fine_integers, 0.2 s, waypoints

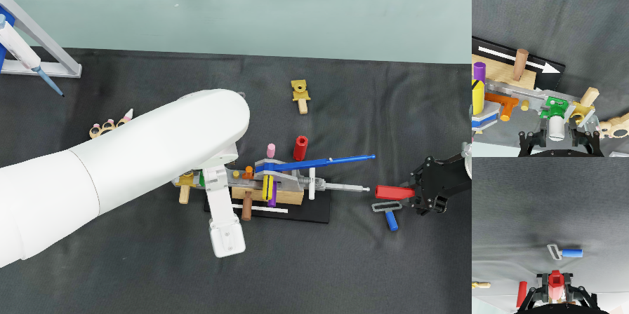R 540 -210 66, 3 50 -87, -100 3 -2, 20. L 542 124 109, 26 7 -96, -30 95 -2, 29. Camera 141 45 955, 45 4 -89, 8 -100 0
53961,-21043,6642,-18889,19446,4894,1967,54205,12381,10913,-4455,28328,370,2947

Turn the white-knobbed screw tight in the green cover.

54018,-20951,6614,-18968,19327,4909,608,54556,12474,11048,-6452,28214,696,3030
